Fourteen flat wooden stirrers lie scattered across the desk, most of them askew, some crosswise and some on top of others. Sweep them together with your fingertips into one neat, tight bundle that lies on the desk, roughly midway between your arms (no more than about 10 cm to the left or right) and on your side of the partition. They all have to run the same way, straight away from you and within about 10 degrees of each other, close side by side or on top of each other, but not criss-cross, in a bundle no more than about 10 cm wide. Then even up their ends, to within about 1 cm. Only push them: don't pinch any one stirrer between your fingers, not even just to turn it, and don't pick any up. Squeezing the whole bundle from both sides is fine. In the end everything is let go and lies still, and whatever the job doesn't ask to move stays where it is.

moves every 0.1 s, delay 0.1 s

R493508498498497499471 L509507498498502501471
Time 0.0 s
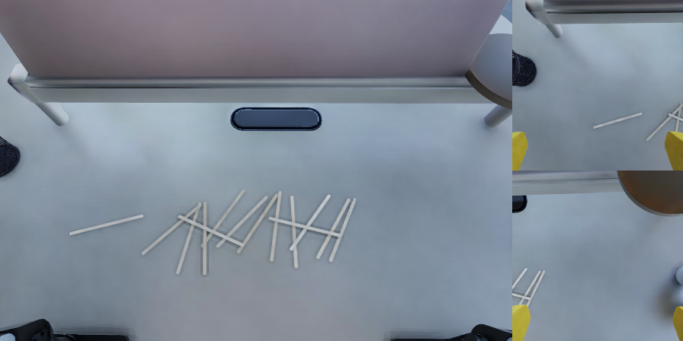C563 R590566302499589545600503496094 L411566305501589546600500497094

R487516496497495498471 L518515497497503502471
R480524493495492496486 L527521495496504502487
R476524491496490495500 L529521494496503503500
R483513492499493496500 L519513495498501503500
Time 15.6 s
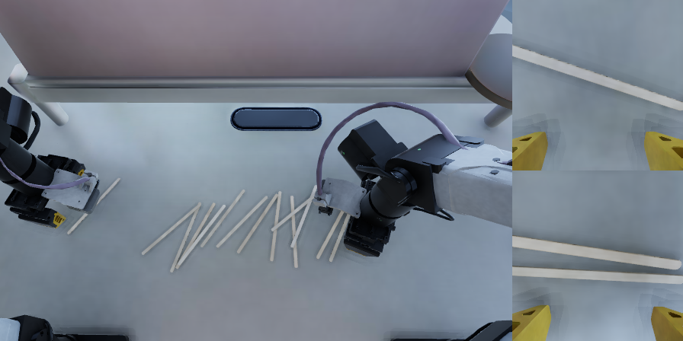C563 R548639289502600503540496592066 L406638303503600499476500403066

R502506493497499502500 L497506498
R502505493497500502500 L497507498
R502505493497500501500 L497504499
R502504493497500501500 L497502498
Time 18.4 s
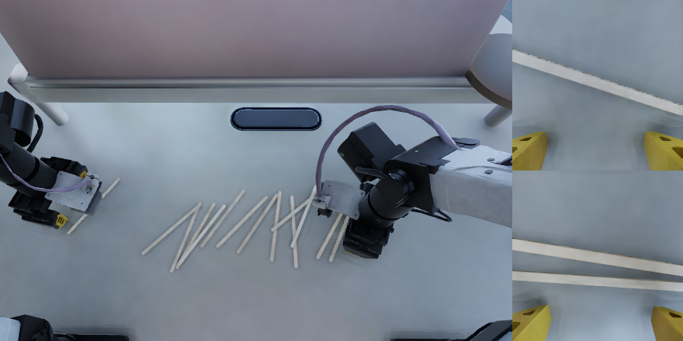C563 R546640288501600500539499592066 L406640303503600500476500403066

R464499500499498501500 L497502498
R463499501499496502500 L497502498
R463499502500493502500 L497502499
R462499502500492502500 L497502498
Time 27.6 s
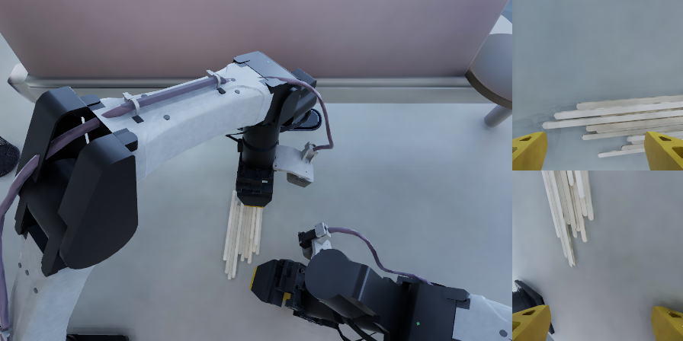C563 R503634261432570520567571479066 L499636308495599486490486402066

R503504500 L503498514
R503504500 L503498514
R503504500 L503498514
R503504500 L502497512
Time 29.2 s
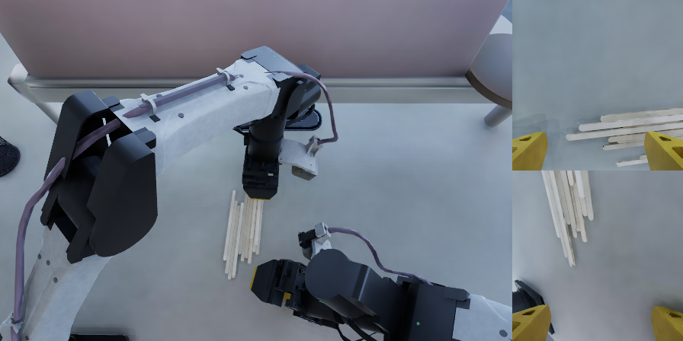C563 R503634261432570520567571479066 L501637312496599486489486402066

R503504500 L500498503
R503504500
R503504500
R503504500
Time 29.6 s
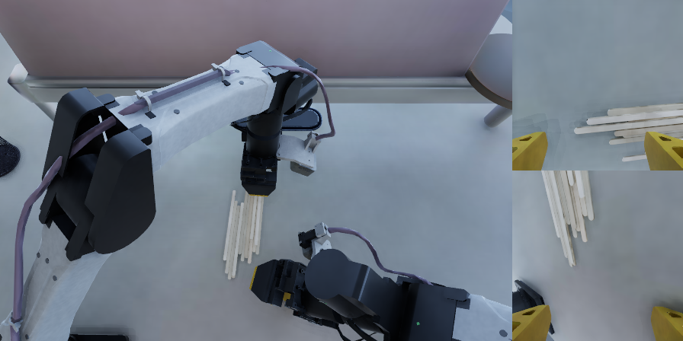C563 R503634261432570520567571479066 L501636314497599486489486402066

R503504500 L498501500
R503504500 L495502499
R503504500 L494504499
R503504500 L494505498
R503504500 L497503498
R503504500 L498503498
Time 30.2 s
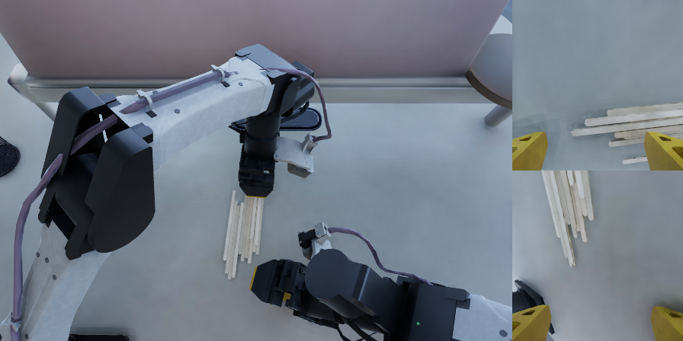C563 R503634261432570520567571479066 L499638313496599485489485402066

R503504500 L498505497
R503504500 L498506498
R503504500 L498503498
R503504500 L498502497
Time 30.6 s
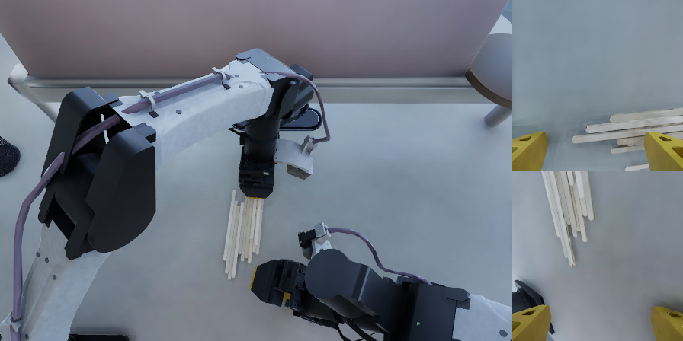C563 R503634261432570520567571479066 L499639313496599486489485402066

R503504500 L498502497
R503504500 L498502497
R503504500 L498502497
R503504500 L498502497
R503504500 L498502497
R503504500 L498502497
R503504500 L499500494
R503504500 L499498491
R503504500 L499498487
R503504500 L499498483
R503504500 L497498480
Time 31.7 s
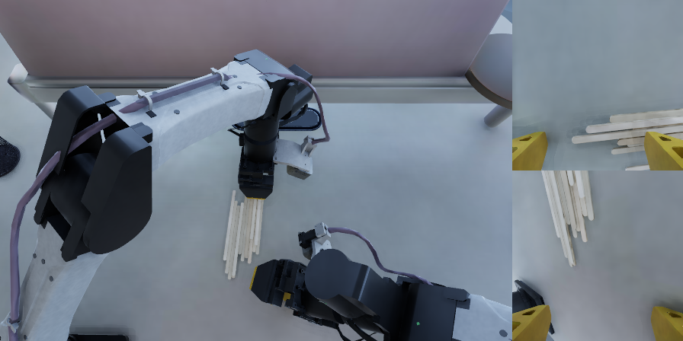C563 R503634261432570520567571479066 L499639313497599486489486402066

R503504500 L498497478
R503504500 L499498476
R503504500 L500498476
R503504500 L500498476
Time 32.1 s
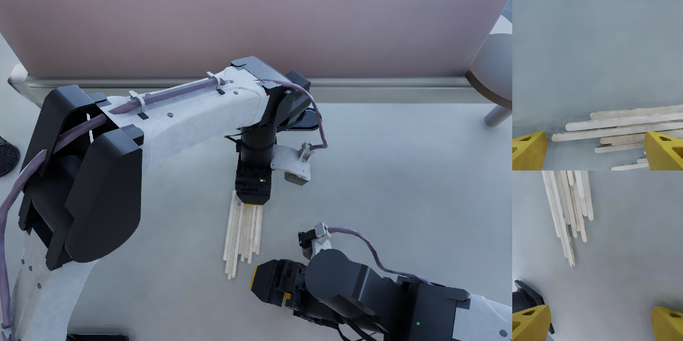C563 R503634261432570520567571479066 L498639310497599486489486402066

R503504500 L500497475
R503504500 L500497475
R503504500 L500498475
R503504500 L500497476
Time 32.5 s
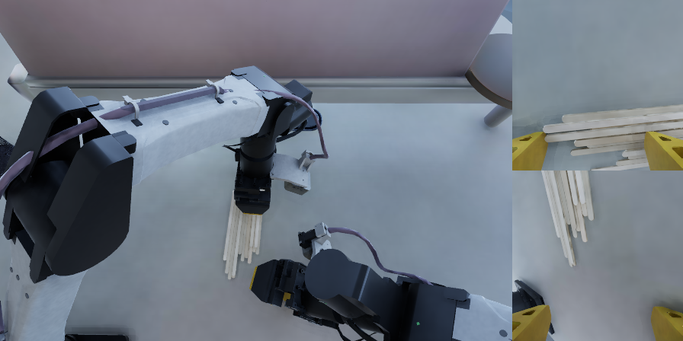C563 R503634261432570520567571479066 L498639305496599486489486402066

R503504500 L500498476
R503504500 L500498475
R503504500 L500497476
R503504500 L500496486
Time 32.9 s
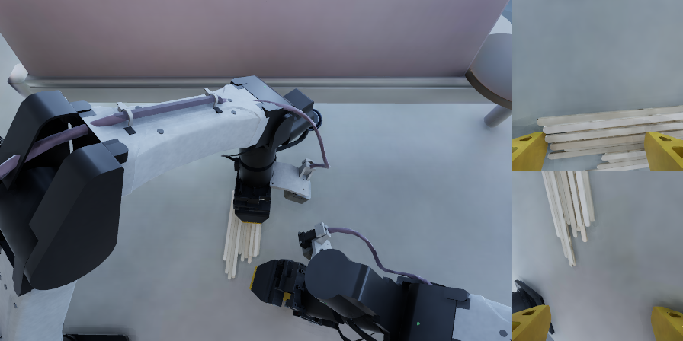C563 R503634261432570520567571479066 L497639301496599487489486402066

R503504500 L502494497
R503504500 L502490505
R503504500 L503486511
R503504500 L501483510
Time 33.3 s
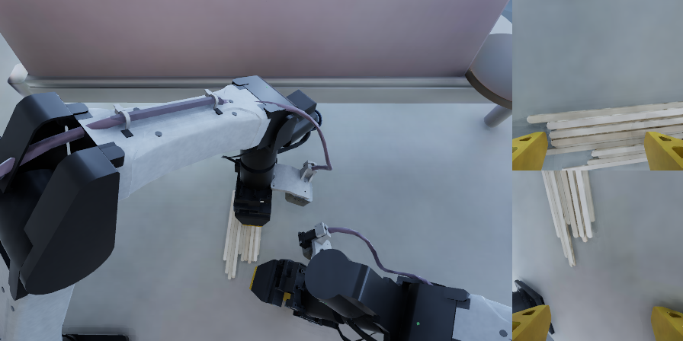C563 R503634261432570520567571479066 L498637300496599486489485402066

R503504500 L496480508
R503504500 L497486505
R503504500 L500491504
R503504500 L501494502
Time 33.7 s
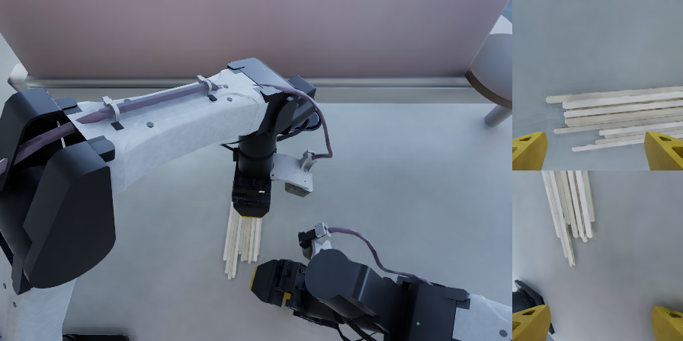C563 R503634261432570520567571479066 L497633302496599485490485402066

R503504500 L500494501
R503504500 L500494501
R503504500 L500494501
R503504500 L500494501
R503504500 L500494501
R503504500 L500495501
R503504500 L501495501
R503504500 L500495501
R503504500 L500495501
R503504500 L501495501
R503504500 L500495501
R503504500 L500495501
R503504500 L500495501
R503504500 L500495501
R503504500 L500495501
R503504500 L500495501
R503504500 L500495501
R503504500 L500495501
R503504500 L501495501
R503504500 L501495501
R503504500 L501495501
R503504500 L501495501
R503504500 L490494501
R503504500 L479492501
R496496500 L469494497
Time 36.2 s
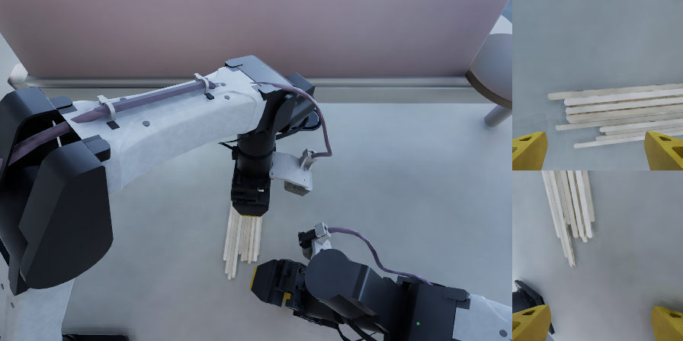C563 R503634261432570521567571479066 L496632302497599485489485402066

R490489499 L466499494
R475488499500502499500 L465504490
R461488500500503501500 L465505489
R451487502500504503500 L464505489
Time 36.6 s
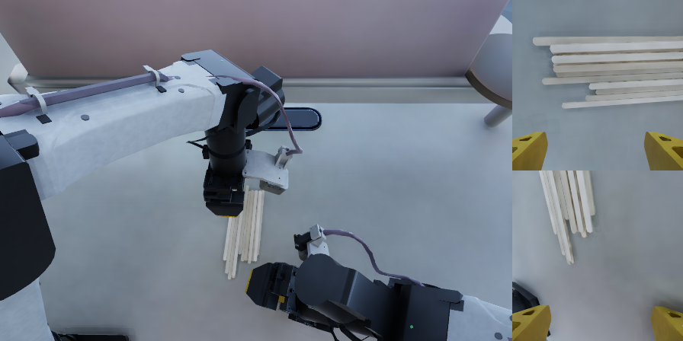C563 R500635260435573520570568479065 L485629301498599486490486401066

R449487503500505504500 L463505490
R461487504501505504500 L472505492
R460487504501505504500 L471505491
R456486504501505504500 L467506490
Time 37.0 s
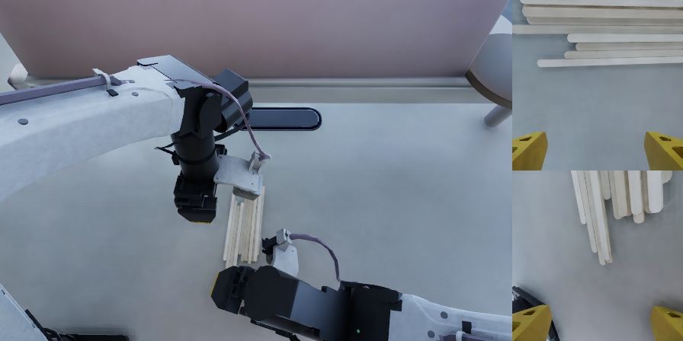C563 R488635259436574522570568477065 L475628299499599486491486402066

R460486504501504504500 L470506491
R469489507501503504500 L467505491
R475493511501503503500 L462507490
R478494510501502503500 L465507490499502503500
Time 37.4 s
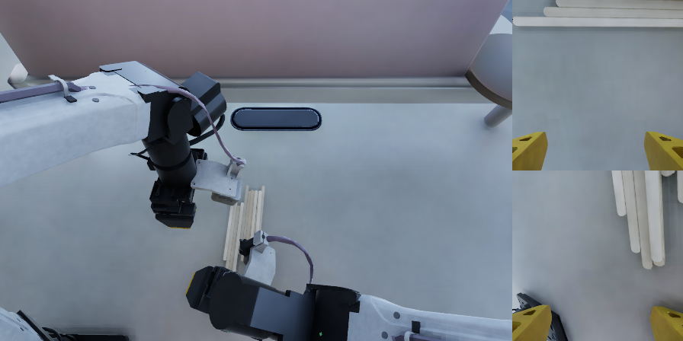C563 R478635260436573524569568475065 L466628296500599486491486401066

R484495513500501503500 L464506491499502503500
R491497517 L462507488499502503500
R493498517 L461507488499502503500
R494498520 L460502489500503502500
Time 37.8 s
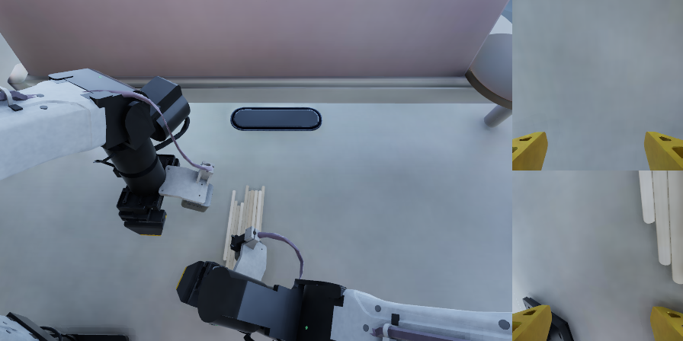C563 R475634262435572525567569474065 L455628293500599485492485401066

R495498522 L459499489500504502500
R496498523 L459498489499504503500
R497498525 L465489491499504503500
R498498527 L469481491498504503500
